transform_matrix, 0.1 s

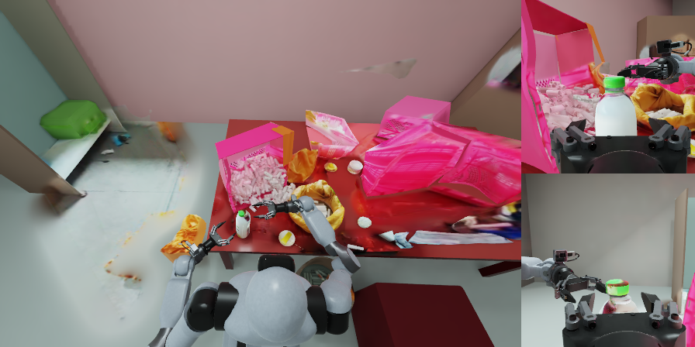R 474 71 254, -15 99 -3, 99 15 1, 69. L 399 199 201, 72 -69 -6, -69 -72 0, 90. Camera -79 45 1294, 62 0 -78, 2 -100 2
right matrix: -0.013 0.989 -0.149 0.474 0.028 0.149 0.988 0.071 1.000 0.009 -0.030 0.254; gripper: 0.069
left matrix: 0.045 -0.692 0.720 0.399 -0.042 -0.722 -0.691 0.199 0.998 0.001 -0.061 0.201; gripper: 0.090

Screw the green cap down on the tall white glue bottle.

right matrix: -0.012 0.989 -0.149 0.473 0.031 0.149 0.988 0.072 0.999 0.007 -0.032 0.252; gripper: 0.067
left matrix: 0.046 -0.693 0.720 0.400 -0.042 -0.721 -0.691 0.197 0.998 0.001 -0.062 0.201
